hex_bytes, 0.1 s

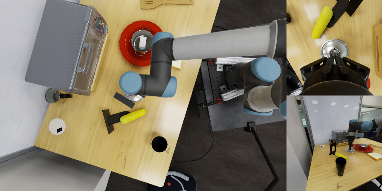R -41 829 69, 1 100 0, -85 0 53, 3. Camera 921, 0 100 5, 100 0 0

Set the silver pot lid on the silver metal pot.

6C68767DE8037FE7AEFFF
